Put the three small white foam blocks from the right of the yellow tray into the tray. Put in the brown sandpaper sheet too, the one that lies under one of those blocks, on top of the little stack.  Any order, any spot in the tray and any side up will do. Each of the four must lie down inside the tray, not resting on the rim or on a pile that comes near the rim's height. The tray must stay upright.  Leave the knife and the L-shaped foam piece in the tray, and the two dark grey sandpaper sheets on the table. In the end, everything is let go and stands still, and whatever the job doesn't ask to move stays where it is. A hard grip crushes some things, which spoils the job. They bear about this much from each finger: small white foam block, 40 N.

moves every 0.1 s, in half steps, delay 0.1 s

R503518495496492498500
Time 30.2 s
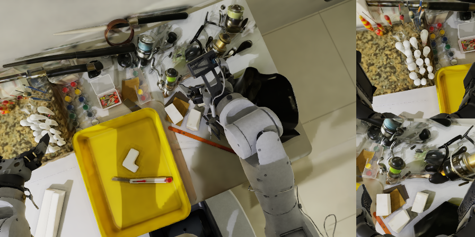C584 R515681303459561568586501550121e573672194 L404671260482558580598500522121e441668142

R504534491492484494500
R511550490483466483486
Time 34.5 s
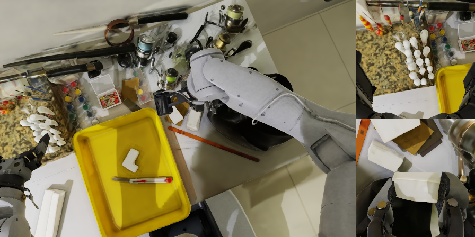C584 R509706287491600497477500597057e584639253 L404671260482558580598500522121e441668142

R369488426501488503500
R368496423499486502500e404502521
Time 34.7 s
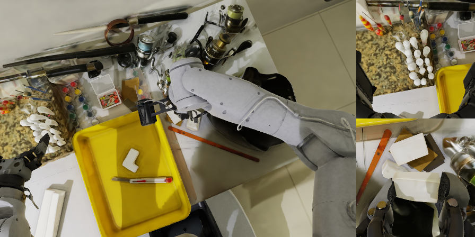C584 R496705280491600498474500596057e576641255 L404671260482558580598500522121e441668142

R370498424499484502500e398492521
R372496429502484501500
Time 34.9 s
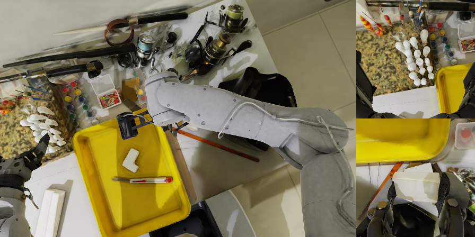C584 R484705272490599496469500595057e566641256 L404671260482558580598500522121e441668142

R371498426502486501500
R372498425500486500500
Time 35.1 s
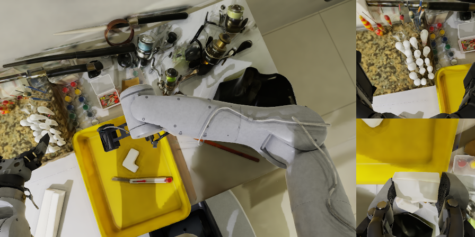C584 R471705266490599497465500594057e555641256 L404671260482558580598500522121e441668142

R373498423500486500500e377476489
R381502429499490502500e384468483
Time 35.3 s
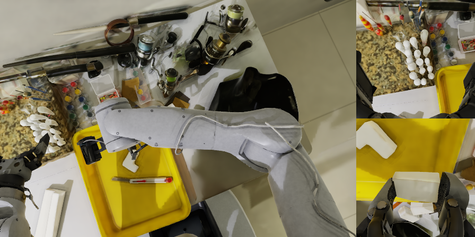C584 R459706258491599495461501592057e543640255 L404671260482558580598500522121e441668142

R392506438502492501500
R431542459
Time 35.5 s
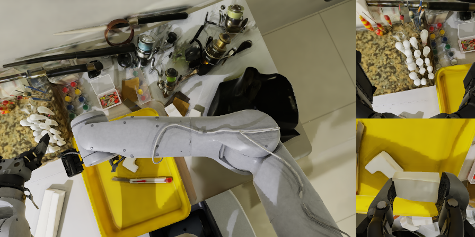C584 R448706252490599496459500591057e533638252 L404671260482558580598500522121e441668142

R462572473500496500500
R501584494e482506483
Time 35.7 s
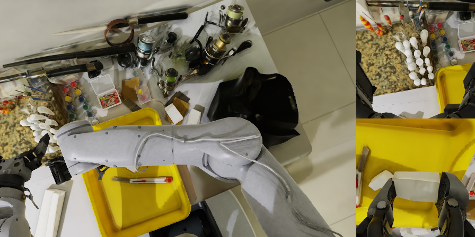C584 R443713250490599496458499591057e528638249 L404671260482558580598500522121e441668142

R513576500e493506492
R515550509
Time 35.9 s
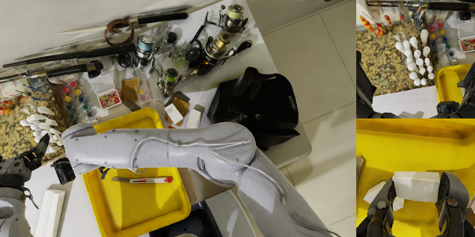C584 R444720250490599495458500591057e527639248 L404671260482558580598500522121e441668142

R511532505
R503514499
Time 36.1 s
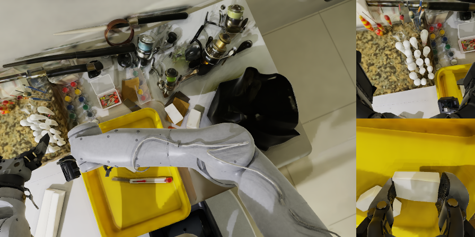C584 R445724250490599496458500591057e527640248 L404671260482558580598500522121e441668142

R501506498
hold
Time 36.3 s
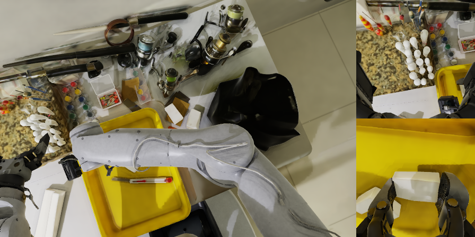C584 R445724250491599496458500591057e527640248 L404671260482558580598500522121e441668142

hold
hold
R501500498500498500514
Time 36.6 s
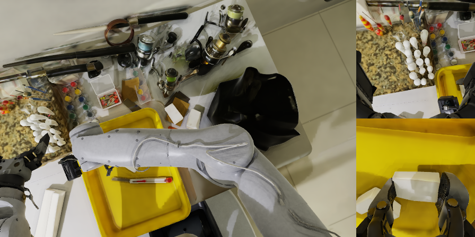C584 R445724250491599496458500591057e527640247 L404671260482558580598500522121e441668142

R501500498500498500513
R513482506500500500509
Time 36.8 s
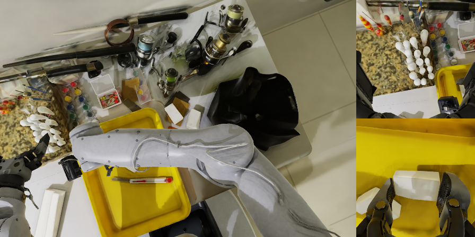C584 R445724250491599496457500590068e527640248 L404671260482558580598500522121e441668142

R526466515
R561440540
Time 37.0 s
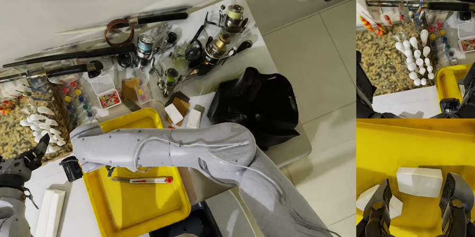C584 R448722250491599495457500590069e531639250 L404671260482558580598500522121e441668142

R593424557
R619442576502500501508e624456565
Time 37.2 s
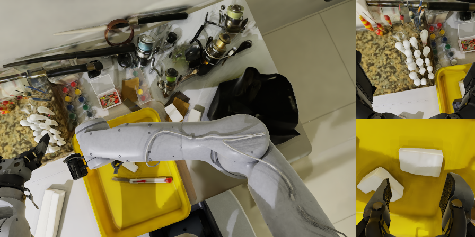C584 R456714255491599495456501590069e540637255 L404671260482558580598500522121e441668142

R631466579502500501508e628452551
R642488584503500499506
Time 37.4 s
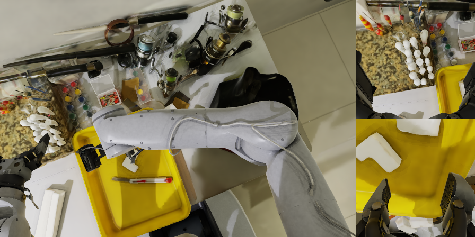C584 R469711262490599495456500590076e552633260 L404671260482558580598500522121e441668142

R640498579
R623508568
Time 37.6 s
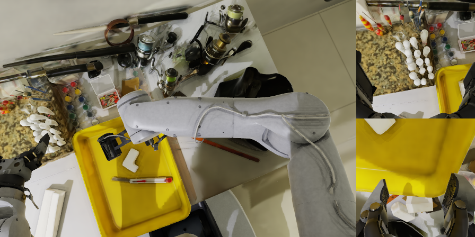C584 R482710269490599495455500589077e564631262 L404671260482558580598500522121e441668142

R605512558
R573512538
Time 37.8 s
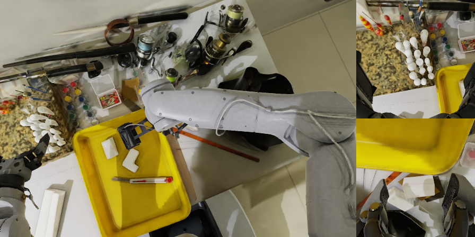C584 R492712275490599495455500590077e572629262 L404671260482558580598500522121e441668142

R548510525
R521506508
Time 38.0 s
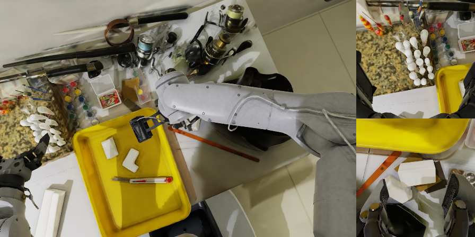C584 R497713278490599496456500590077e576628262 L404671260482558580598500522121e441668142

R508502502
hold
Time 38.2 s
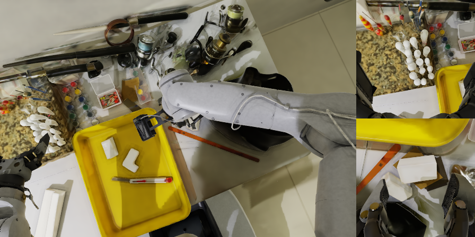C584 R498713278490599496456500590077e577628261 L404671260482558580598500522121e441668142

hold
R501516498
R502534496
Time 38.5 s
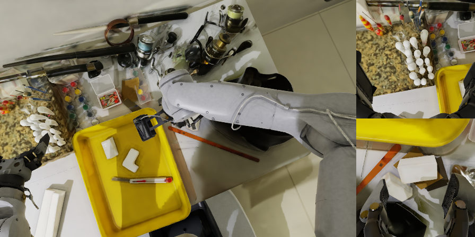C584 R498714278490599496456499590077e577629261 L404671260482558580598500522121e441668142

R504548495
R502552496
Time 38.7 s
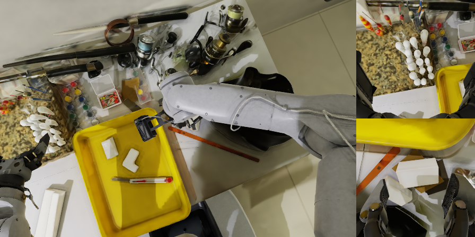C584 R498718278490599496456499590077e576631261 L404671260482558580598500522121e441668142

R502540496
R502524496
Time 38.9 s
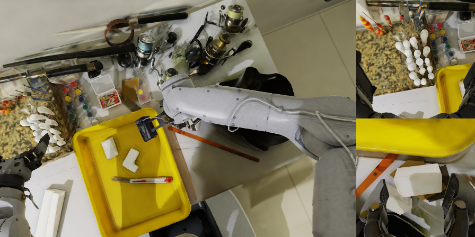C584 R498723278490599496456500590077e576632260 L404671260482558580598500522121e441668142

R498510499500498500474
R500504500500498500474
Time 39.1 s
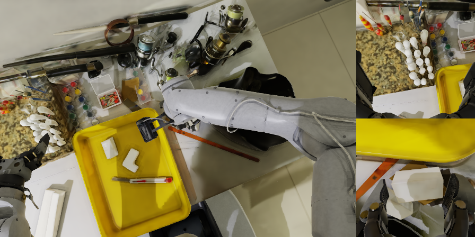C584 R498724278490599496456500590068e575633260 L404671260482558580598500522121e441668142

R498502499500500500484
R498500499500500500488
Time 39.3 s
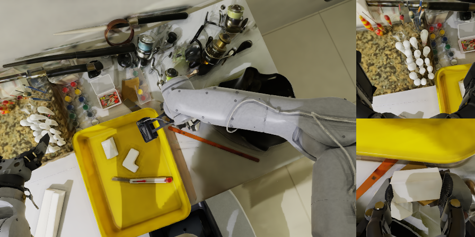C584 R498724278490599496455500590064e575633260 L404671260482558580598500522121e441668142

R500500500500500500489
R500502500500500500489
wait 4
R502480501500500500504
R504460502
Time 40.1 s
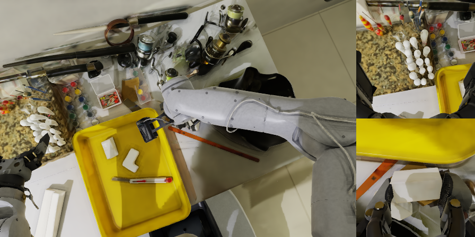C584 R499723277491599495455500589064e576632260 L404671260482558580598500522121e441668142

R496420503500492500500
R490394502502482501500
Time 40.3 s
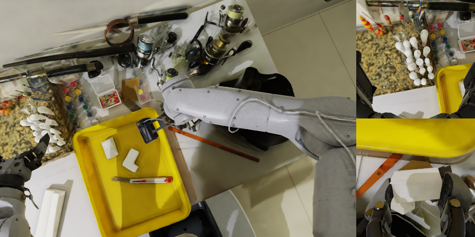C584 R499717276492599494454502589064e577630261 L404671260482558580598500522121e441668142

R454412485503460504500
R429446467504442502500
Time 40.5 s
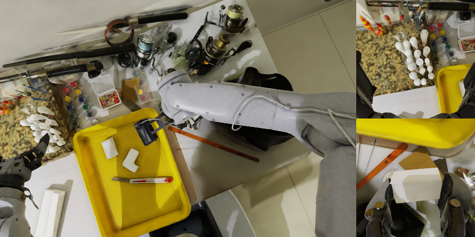C584 R496708276492599494443501582064e575627263 L404671260482558580598500522121e441668142

R416476452502434501500
R421490456502432501500
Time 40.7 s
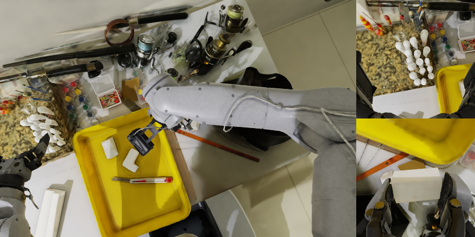C584 R488705270494599492425500566064e568625264 L404671260482558580598500522121e441668142

R422502455500432500500e390402528
R425506458503430499500e361364519
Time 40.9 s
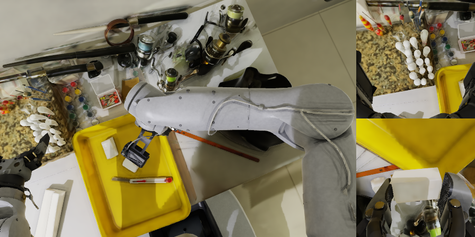C584 R480706264494599488412500547064e559619266 L404671260482558580598500522121e441668142

R440536476508432497500e362404497
R451568482508436497500e378470478
